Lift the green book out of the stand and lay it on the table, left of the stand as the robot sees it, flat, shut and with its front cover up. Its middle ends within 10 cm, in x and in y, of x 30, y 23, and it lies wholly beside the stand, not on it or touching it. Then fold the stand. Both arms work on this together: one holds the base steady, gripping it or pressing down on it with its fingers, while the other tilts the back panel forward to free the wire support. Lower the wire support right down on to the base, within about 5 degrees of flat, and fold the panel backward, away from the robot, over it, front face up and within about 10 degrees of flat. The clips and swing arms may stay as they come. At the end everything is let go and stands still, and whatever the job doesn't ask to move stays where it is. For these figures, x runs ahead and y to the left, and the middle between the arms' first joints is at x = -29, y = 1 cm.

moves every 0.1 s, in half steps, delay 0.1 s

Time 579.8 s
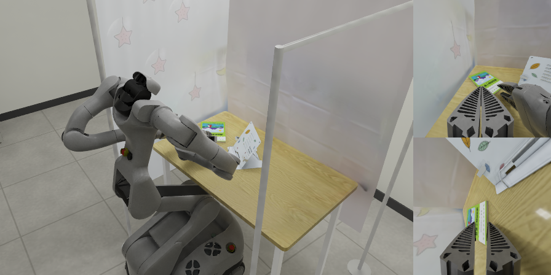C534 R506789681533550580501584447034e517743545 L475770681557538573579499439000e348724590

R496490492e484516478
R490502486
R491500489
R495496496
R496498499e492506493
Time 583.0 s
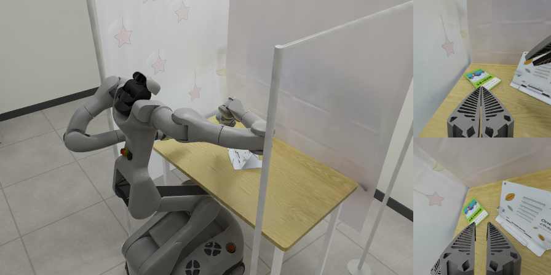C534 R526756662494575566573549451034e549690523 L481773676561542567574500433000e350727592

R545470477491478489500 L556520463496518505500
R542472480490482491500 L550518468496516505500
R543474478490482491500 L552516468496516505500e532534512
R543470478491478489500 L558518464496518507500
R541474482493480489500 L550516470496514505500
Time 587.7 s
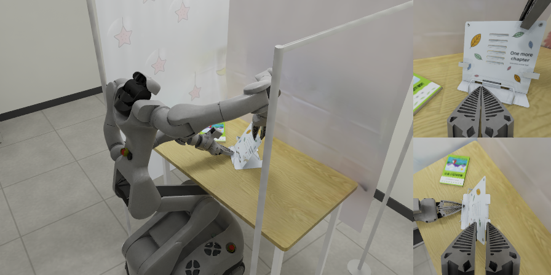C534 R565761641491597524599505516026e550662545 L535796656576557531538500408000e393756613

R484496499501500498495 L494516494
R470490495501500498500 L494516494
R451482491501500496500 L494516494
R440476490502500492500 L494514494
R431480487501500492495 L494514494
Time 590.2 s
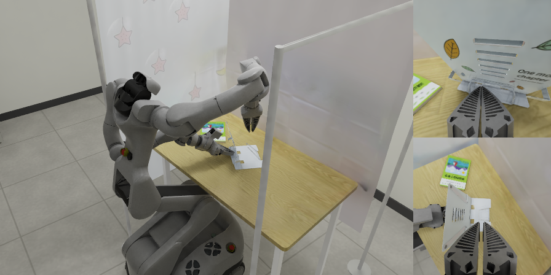C534 R557753646505598521598491516005e547652552 L535796656576556532538500408000e391756614

R515560505493502502500e497516530 L494516494
R506530508 L494516494
R503526505 L494516494
R503532499 L494516494
R505532497 L494516494
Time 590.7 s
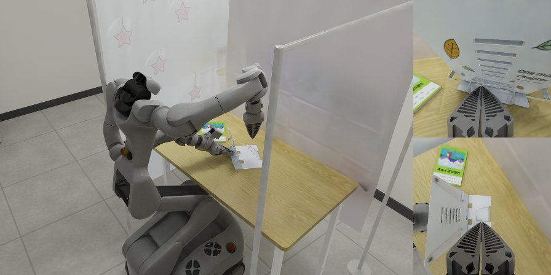C534 R560764647504598518599493515000e547656557 L535796656576556532538500408000e391756614

R503528499 L494516494
R503522499 L494516494
R503518499 L494516494
R503516499 L494516494
R503516499e499498502 L494516494
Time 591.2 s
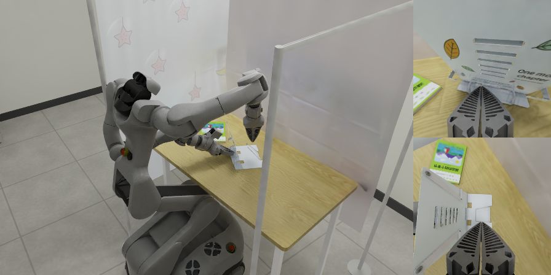C534 R560769647504598518599493515000e547659558 L535796656576556532538500408000e391756614

R503516499e499498502 L494516494
R499508504 L494516494
R499506502 L494516494
R498504499 L494516494
R498504499 L494516494
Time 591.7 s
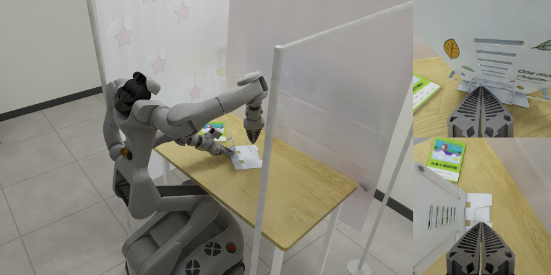C534 R561772647505598518598493516000e547659558 L535796656576556532538500408000e391756614

L494516494
R498504499 L494516494
L494516494
L494516494
L494516494
L494516494
L494516494
L494516494
L494516494
L494516494
L494516494
R502526501 L494516494
R504552501 L494516494
R505564497 L494516494
R507564498 L494516494
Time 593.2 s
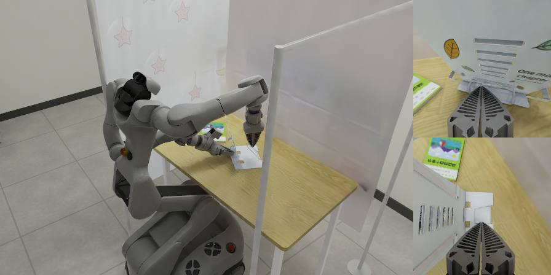C534 R560778647504598518599493515000e548663559 L535796656576556532538500408000e391756614

R505560497 L494516494
R503554497e504544501 L494516494
R501538496e503536499 L494516494
R501532492 L494516494
R504528493 L494516494
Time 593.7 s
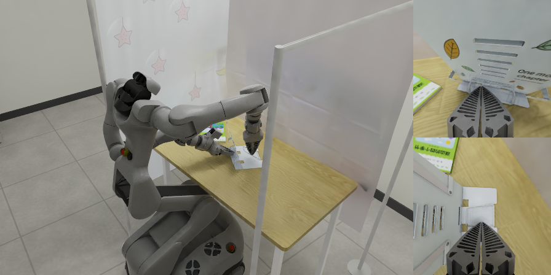C534 R560791646504598518599494515000e548672559 L535796656576556532538500408000e391756614

R505524497 L494516494
R507520498 L494516494
R507512498 L494516494
R504508499 L494516494
R504510499 L494516494
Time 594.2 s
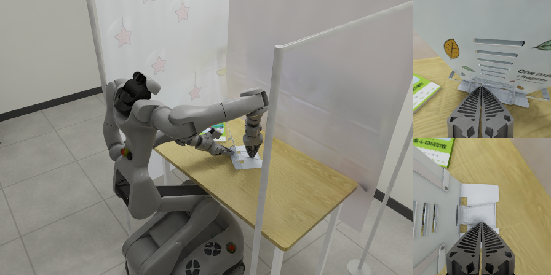C534 R561795646504598518599494515000e549675559 L535796656576556532538500408000e391756614

R504512499 L494516494
R505512497 L494516494
R507512498 L494516494
R507508498 L494516494
R504504499 L494516494
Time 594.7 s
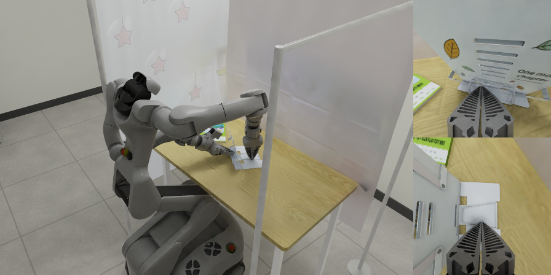C534 R561798646504598518599494515000e549676559 L535796656576556532538500408000e391756614

R504502499 L494516494
R504502499 L494516494
R504502499 L494516494
R504502499 L494516494
R504502499 L494516494
R504502499 L494516494
R504502499 L494516494
R504502499 L494516494
R504502499 L494516494
R504502499 L494516494
R504502499 L494516494
R503502499 L494516494
R507470490 L494516494
R512438483502498501500 L494516494
R513420464510496503500 L494514494
R514420448514492502500 L494516494
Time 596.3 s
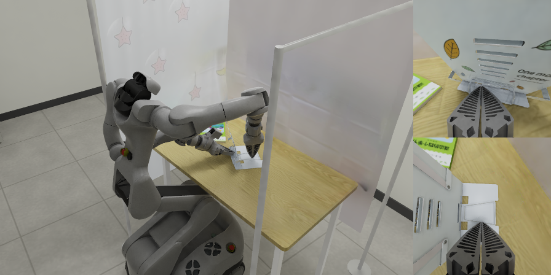C534 R561791644502598519599495516000e549673554 L535796656576556532538500408000e392756614

R510424430522490505500 L494516494
R506424422527488507500e492494321 L494514494
R493434431527488507514e476516329 L494516494
R481448441527490508513 L492516493
R478460455523492507511 L494516494
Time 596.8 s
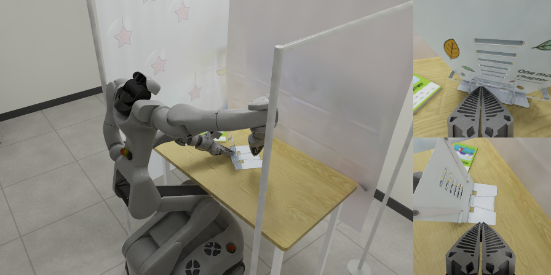C534 R559775624493592538596496526010e547670516 L535796656576556532538500408000e392756614

R463464470523490507537 L494516494
R447468477527488507536 L494514494
R455476484523490505519 L494516494
R451484508521492507500 L494516494
R447492523519492506500 L494516494
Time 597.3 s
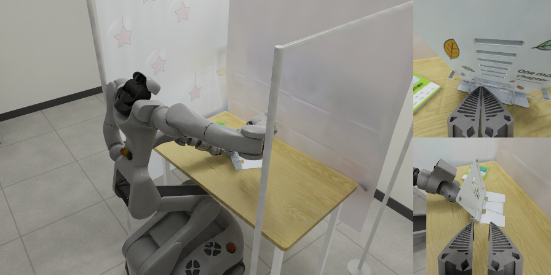C534 R548769620484582554594496534045e537678495 L535796656576556532538500408000e392756614

R455500517513492504500 L494516494
R471512518508494501500 L494514494
R479520521 L494516494
R479522519502496501500 L492516493
R484514512 L494516494
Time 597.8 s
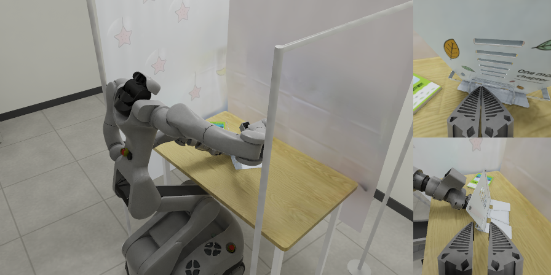C534 R541770625480578560593495537046e535681494 L535796656576556532538500408000e392756614

R493512510e511480512 L494516494
R494514511e512476514 L494516494
R501504515 L494516494
R500502513 L494516494
R498508508 L494514494
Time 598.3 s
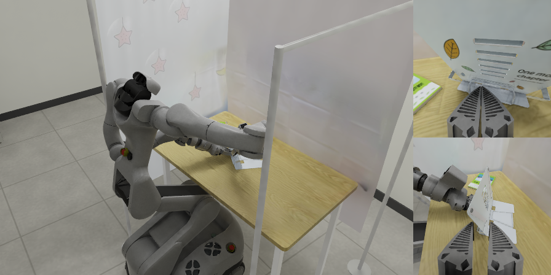C534 R539774627479577560592496538046e538678497 L535796656576556532538500408000e392756614

R498508508 L494516494
R498508508e509482511 L494516494
R498508508e509480511 L494516494
R504498508 L494516494
R503496503 L494514494
